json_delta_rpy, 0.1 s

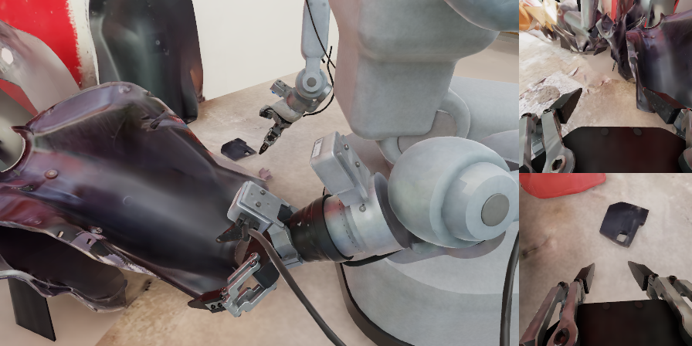R 190 -459 68, 45 -21 -87, -41 -91 1, 62. L 304 331 376, 79 -22 -57, -26 -97 1, 101. Camera 246 652 750, -3 -82 -58, -100 4 0

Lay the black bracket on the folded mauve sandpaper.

{"right": {"position": {"x": 1.3, "y": -7.2, "z": -0.2}, "rotation": {"roll": 1.1, "pitch": 1.7, "yaw": -3.7}, "grip": 0.53}}
